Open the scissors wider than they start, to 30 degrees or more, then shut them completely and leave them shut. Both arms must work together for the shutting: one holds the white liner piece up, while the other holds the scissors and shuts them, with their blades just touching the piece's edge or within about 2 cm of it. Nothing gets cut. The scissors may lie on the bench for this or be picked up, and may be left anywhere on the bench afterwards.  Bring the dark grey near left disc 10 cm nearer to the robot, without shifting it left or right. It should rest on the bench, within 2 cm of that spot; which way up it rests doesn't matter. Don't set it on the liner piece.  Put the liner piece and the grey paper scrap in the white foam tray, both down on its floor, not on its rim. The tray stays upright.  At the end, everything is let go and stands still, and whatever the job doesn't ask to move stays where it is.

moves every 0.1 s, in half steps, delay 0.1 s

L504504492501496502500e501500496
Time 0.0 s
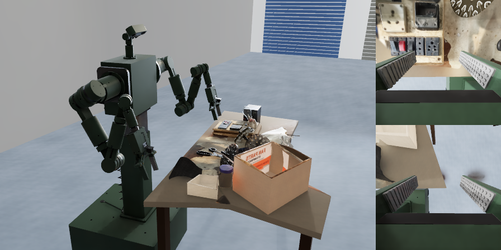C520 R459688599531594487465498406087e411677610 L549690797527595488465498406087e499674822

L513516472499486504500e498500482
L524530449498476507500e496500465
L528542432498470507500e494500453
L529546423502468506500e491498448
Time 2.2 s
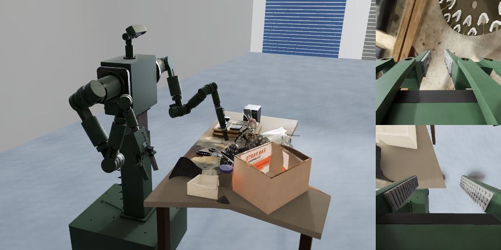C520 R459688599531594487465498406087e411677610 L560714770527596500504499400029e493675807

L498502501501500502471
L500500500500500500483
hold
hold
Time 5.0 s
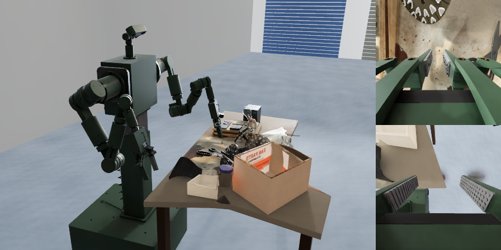C520 R459688599531594487465498406087e411677610 L549703755526597495480500402024e494672799

L502508506
L500508506
L499506504
L501506504
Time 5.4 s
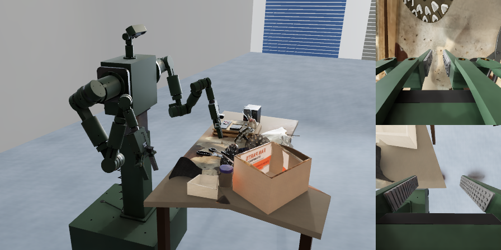C520 R459688599531594487465498406087e411677610 L550704756526597495480500402024e494673800

L501506504
L501504504500500500508
L501504502500500500508
L501504502500500500507
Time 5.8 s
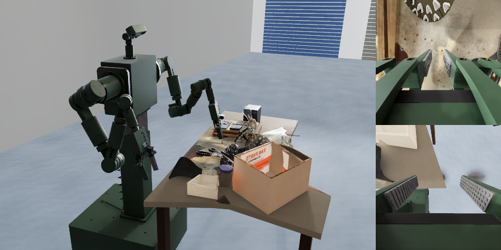C520 R459688599531594487465498406087e411677610 L550705757526597495480500402030e494673801

L501504504
L501504502
L501504502
L501504504
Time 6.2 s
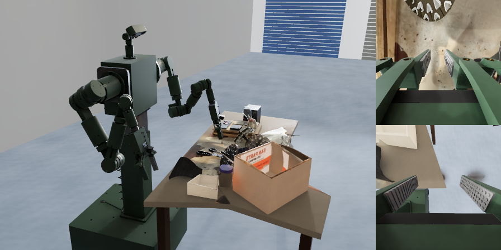C520 R459688599531594487465498406087e411677610 L550706758526597495480500402031e493674802

L501504502
L501504502
L501504504
L501504502
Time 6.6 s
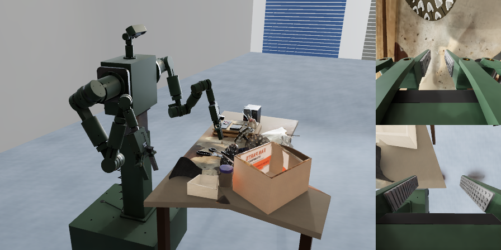C520 R459688599531594487465498406087e411677610 L550707758526597495480500402031e493674803

L501504502
hold
hold
hold
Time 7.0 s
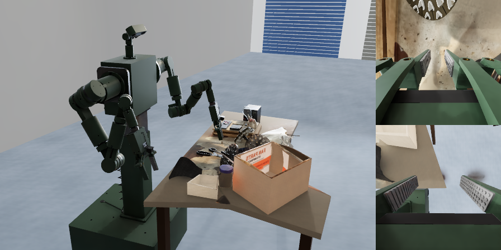C520 R459688599531594487465498406087e411677610 L550707758526597495480500402031e493675803

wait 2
L502512499
L506524498
L506526500
L504524501
L504524501
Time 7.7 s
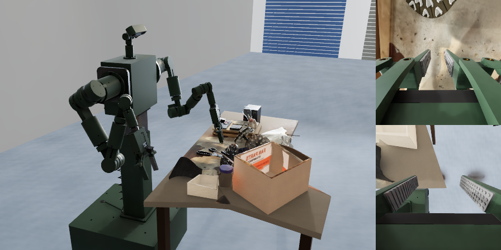C520 R459688599531594487465498406087e411677610 L552713758526596494480500402031e492676805

L503512501500500500469
L501502502500500500469
L500500500500500500481
L500500500500500500491
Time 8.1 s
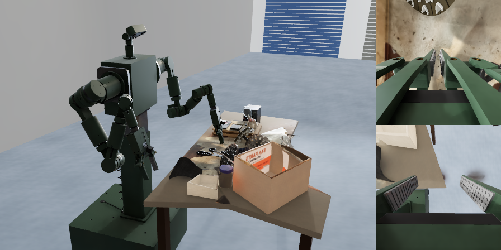C520 R459688599531594487465498406087e411677610 L552714758526596494480500402009e491676805

L500500500500500500492
L500500500500500500492
L499482496
L495466491
L485458465500510500492
L473454444500518500492
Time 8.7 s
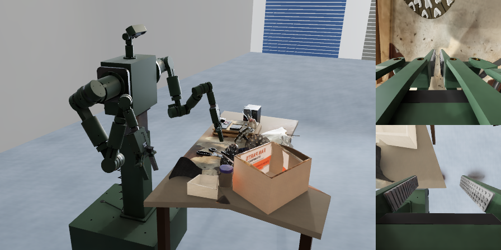C520 R459688599531594487465498406087e411677610 L550708755525597494477500403009e493674802

L472456440499518498492
L473460444499518498492
L480470458500514500493
L487478471500508500493
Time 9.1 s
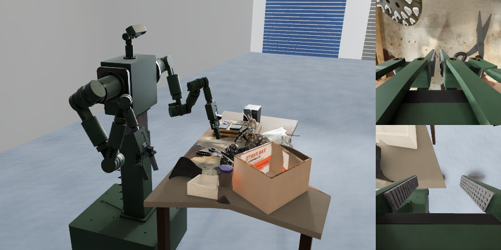C520 R459688599531594487465498406087e411677610 L544700743525596491465500407008e495670794

L493488486
L499498498
hold
hold
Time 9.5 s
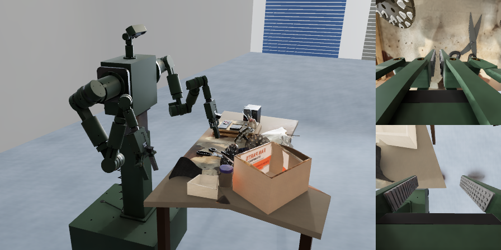C520 R459688599531594487465498406087e411677610 L544699742525596490463500407008e495668791

hold
L489502466500514500493e502496493
L457512388498546501493e504484477
L414526323499576498493e505474460
L379536314501586497493e504468452
L375538352503574501493e503470456
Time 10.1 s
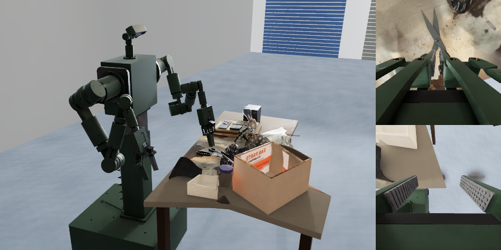C520 R459688599531594487465498406087e411677610 L526704708517596479422500438008e496664786

L415528414503544501493e502478471
L470510471500516500493e501492491
L497502497
hold
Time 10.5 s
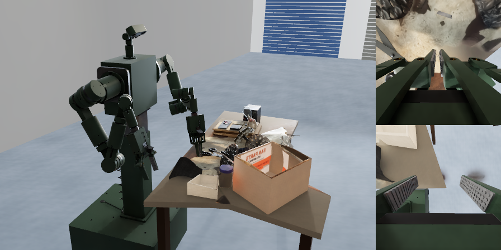C520 R459688599531594487465498406087e411677610 L515708697512597477411500454008e496661781

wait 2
L500508500
L500516500
L500520500
L500520500e471516498
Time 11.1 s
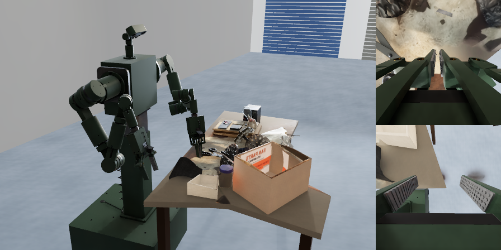C520 R459688599531594487465498406087e411677610 L515711697512596476411500454008e495662782

L501518502e466518495
L496520499
L498512501500500500523
L499502503500500500523
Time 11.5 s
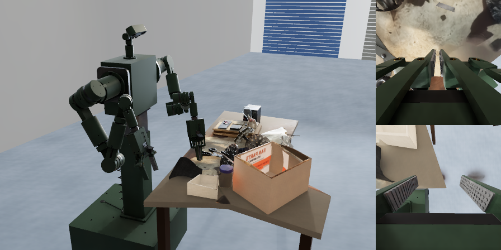C520 R459688599531594487465498406087e411677610 L515714697512596476411500454010e491665782

L500500500500500500520
L500500500500500500505
hold
hold
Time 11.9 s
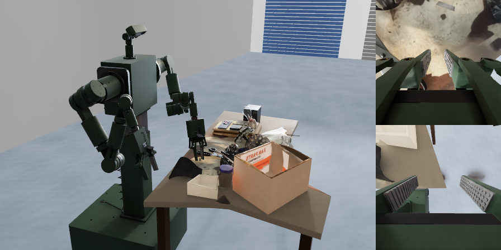C520 R459688599531594487465498406087e411677610 L515714697512596476411500454030e491665782

hold
L501480502499498498500
L502460506497496499500
L508462516489488493510
L514472527481482488510e462544535
L512480532481480488517e451552539
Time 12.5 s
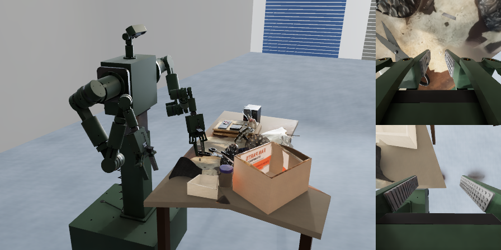C520 R459688599531594487465498406087e411677610 L517706701520593470415501447037e489668785

L509482531481480488512
L511482530481482488515
L511482530481482490510e449536536
L508488521486486492510e445528518
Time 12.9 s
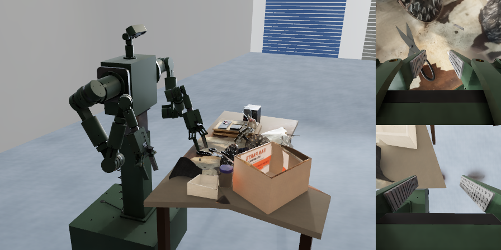C520 R459688599531594487465498406087e411677610 L521701707534585460424500435054e481677794

L501494515492492496506
L501496508
Le486502497
Le487502494
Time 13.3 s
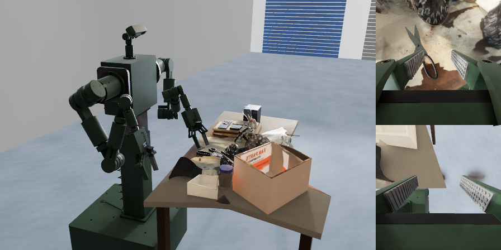C520 R459688599531594487465498406087e411677610 L521700709537583458427499432059e475680796

hold
hold
hold
L524518525499488498500e495508521
L568548575499470496500e489524562
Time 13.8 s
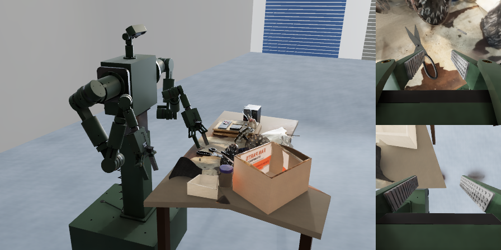C520 R459688599531594487465498406087e411677610 L523701711539583460429499429059e474681799

L570550587499470496500e486524567
L531524544501486497500e493510532
L503506508
hold
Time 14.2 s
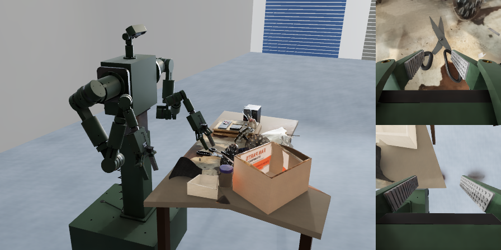C520 R459688599531594487465498406087e411677610 L532708722546582465440500420059e472684806

hold
hold
L500508500
L502514499
L503516501e466504495
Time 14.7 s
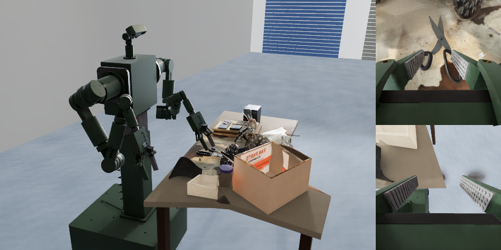C520 R459688599531594487465498406087e411677610 L532709722546582465440500420059e471684806

L500514500e458506490
L496514499
L498512501
L501510502
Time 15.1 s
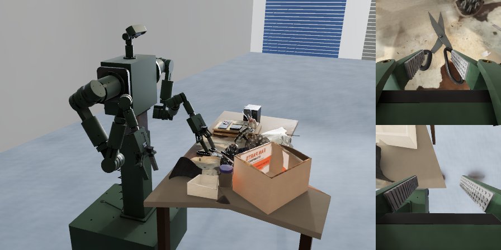C520 R459688599531594487465498406087e411677610 L532712722546582465440500420059e465685806

L500510500e469502490
L500510500e461500487
L496510501
L498506501
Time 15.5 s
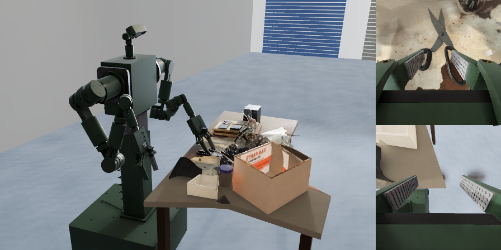C520 R459688599531594487465498406087e411677610 L532714722546582465440500420059e461685805

L500506500
L500506500e475498490
L500504500500498500505e469498486
L497504499499498503505
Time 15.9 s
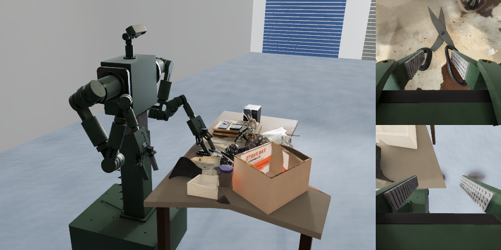C520 R459688599531594487465498406087e411677610 L532715722546582465440500420059e459685804

L500504500500500500510
L502502499500500500508
L502504499500500500511e481498490
L502504499500500500508e478496487
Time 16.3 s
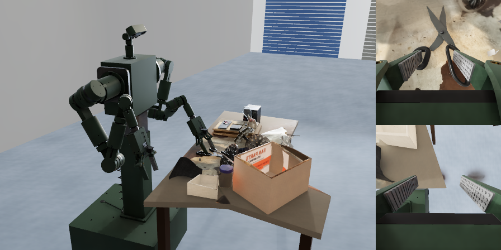C520 R459688599531594487465498406087e411677610 L533715722547581465440500420069e457685803

L499506498501500502511
L501504497500500500508
L502504499500502500511
L502504499500500500508
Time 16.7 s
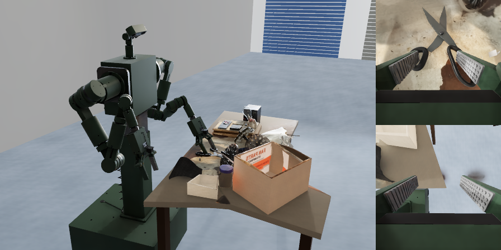C520 R459688599531594487465498406087e411677610 L533716721546582465440499420080e454684802

L502504499500500500506e481496490
Le481496488
hold
hold
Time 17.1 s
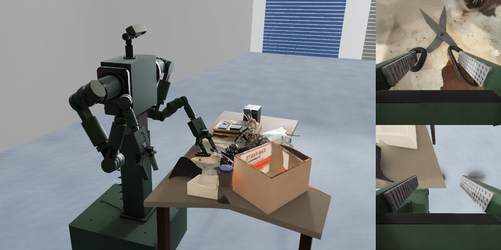C520 R459688599531594487465498406087e412677610 L533717721546582465440499420084e453684801

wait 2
R515488512501500496493
R528476524501500491493
R544462537501500485485
R558452547502500482490e546480502
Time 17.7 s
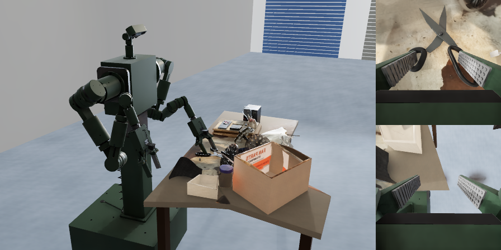C520 R465683604537592487464501407075e417675612 L533717721546582465440499420084e453684801

R562450552501500480484e548476504
R562448552499500481490
R562448554501498480484
R564446553501498480491
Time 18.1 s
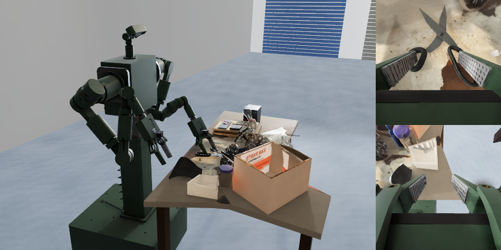C520 R479672615550586488465508407054e427670616 L533717721546582465440499420084e453684801

R559450551502500482485
R556452548502500482492
R540466534500500487491
R525478523499500492500
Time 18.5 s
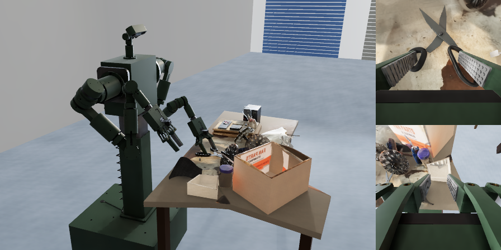C520 R490662625561579489466513407037e434667620 L533717721546582465440499420084e453684801

R512488510
R503498503
hold
hold
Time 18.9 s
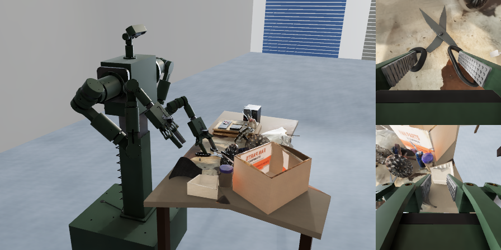C520 R492661626562578489467513407035e436666621 L533717721546582465440499420084e453684801

hold
R503502503e500500500
R513506512505504502500e503498503
R524512525513506506500e510494509
R535518538516508509500e512492515
R543524548519514512500e515490518
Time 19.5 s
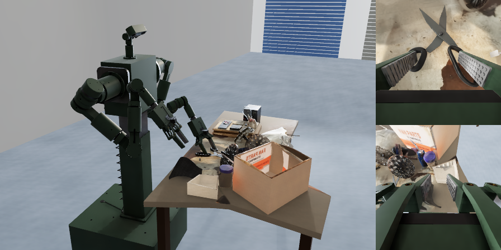C520 R496663631559580492463518409035e437665623 L533717721546582465440499420084e453684801

R547532559523516515500e518488521
R549540569524518519500e519486523
R549548576527522522500e520484527
R546554583530526523500e519484529
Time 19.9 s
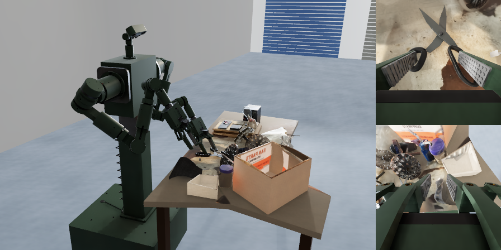C520 R508672647546589502445530422035e441662628 L533717721546582465440499420084e453684801

R539558588529530526500e519482529
R532562588527532528500e521480528
R524562589528532530500e519480529
R515562588527534533500e518480532
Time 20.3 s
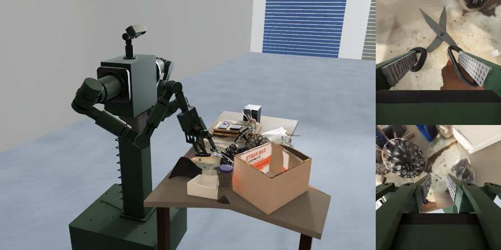C520 R516686667527595514421531446035e445658634 L533717721546582465440499420084e453684801

R509562582522536532500e515480531
R501558578520536531500e514482527
R496552572517536530500e512482526
R492546560515532529500e511484524
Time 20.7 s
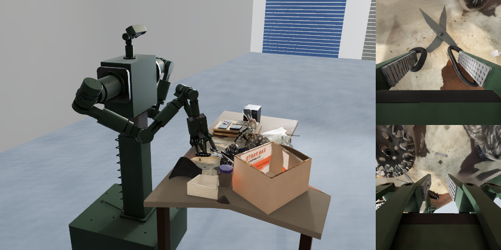C520 R517699685509596525404515476035e449654640 L533717721546582465440499420084e453684801

R491538550512528526500e509486520
R492530541508524521500e506488515
R493522528505516513500e504492511
R497512514503508508500e500498506
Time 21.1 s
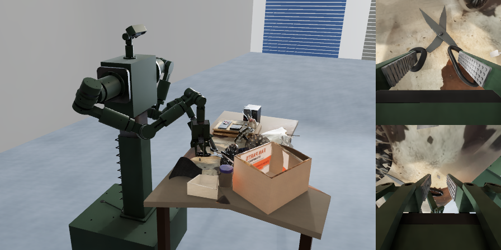C520 R515706694499595531400501495035e450651644 L533717721546582465440499420084e453684801

R498504507e501498502
hold
hold
hold
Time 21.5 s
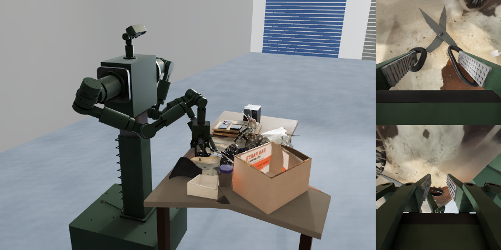C520 R515707695498595531400499496035e450651645 L533717721546582465440499420084e453684801

hold
R501512502
R500524506
R499526509
R499516504
R499516504
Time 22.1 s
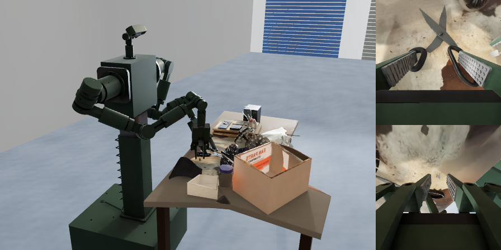C520 R515711696498595531400500496035e449652645 L533717721546582465440499420084e453684801

R499522509
R498514505500500500466
R498502501500500500465e500500489
R500500500500500500479e502498489
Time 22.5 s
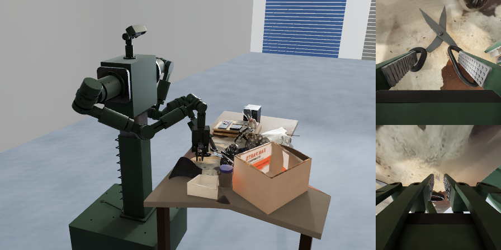C520 R515714697498595532400500496010e449653646 L533717721546582465440499420084e453684801

R501502497500500500491
R499500498500500500491
R499500498500500500492
R504480501499498498492
R510460503498498494492
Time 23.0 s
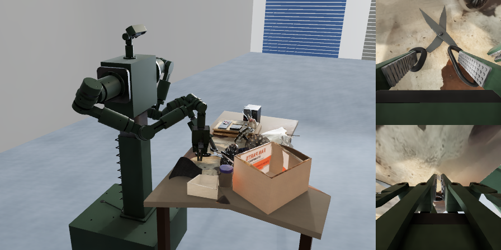C520 R515713697499595531400500496009e450652645 L533717721546582465440499420084e453684801

R531444510492494484492
R550434516489488476492
R556430518488488474492
R557430517488488473492
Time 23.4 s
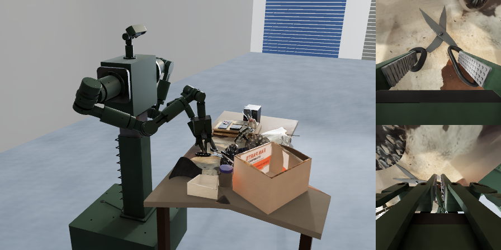C520 R524699700512596524402515489009e453645647 L533717721546582465440499420084e453684801

R556432518488488473492
R550436516488488474492
R536452512491490482492
R524468508496494489492
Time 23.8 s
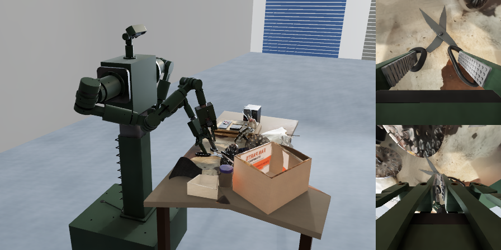C520 R535686703527594518407531479009e456639650 L533717721546582465440499420084e453684801

R512484504498498494492
hold
hold
hold
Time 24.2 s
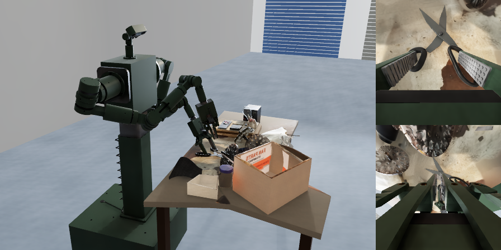C520 R537684703530594518408533477008e457638650 L533717721546582465440499420084e453684801

hold
R504506501499500498492e499504498
R520522501497500491492e497508492
R536542504493498486492e495514487
R543560506491496482492e493516486
R539572509491494480493e489524483
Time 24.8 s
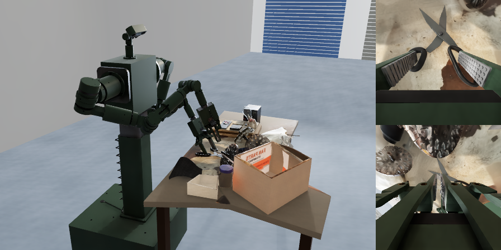C520 R544692705540591514413542474008e456640648 L533717721546582465440499420084e453684801

R529580511489490483493e490524484
R517578511491488486493e490522484
R508566510492490490493e491518488
R502542506496494495493e495510493
